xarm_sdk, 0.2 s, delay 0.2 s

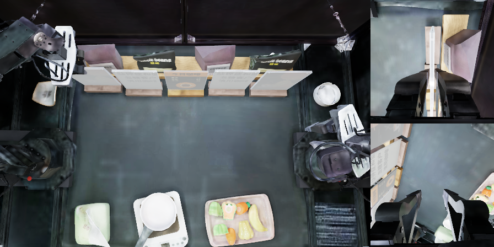R 56 -305 283, 15 39 -91, -88 -37 -31, 31. L 251 290 198, 3 -2 -100, 100 0 3, 6. Camera 3 -1 865, 14 0 -99, 1 -100 0
right.set_servo_cartesian([56.1, -305.1, 282.6, -161.3, 16.8, -61.7])
right.set_gripper_position(424)
left.set_servo_cartesian([251.3, 290.4, 198.1, 178.5, 1.0, 89.8])
left.set_gripper_position(76)

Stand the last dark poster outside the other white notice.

right.set_servo_cartesian([56.1, -305.1, 282.5, -161.3, 16.8, -61.9])
right.set_gripper_position(435)
left.set_servo_cartesian([250.2, 293.7, 183.1, 180.2, -0.1, 90.0])
left.set_gripper_position(0)
